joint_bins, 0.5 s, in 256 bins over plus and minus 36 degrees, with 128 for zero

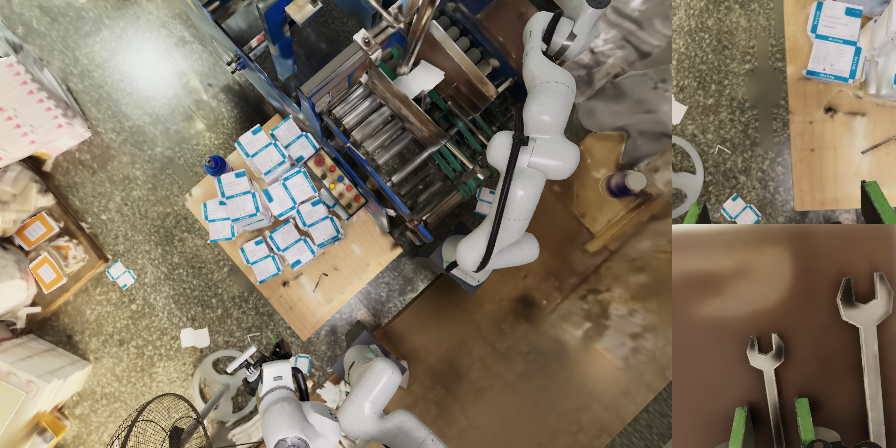R joints -40 41 -36 -75 19 119 23, 312 -1011 250, -2 -19 -98, -100 10 0, 30. L joints 6 -60 7 -148 2 116 14, 342 387 475, 46 1 -89, -3 -100 -3, 88. Camera 380 50 1466, 5 -6 -100, -74 -68 0

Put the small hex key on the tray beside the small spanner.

131 124 125 129 128 123 128 88 128 128 128 128 128 128 128 255
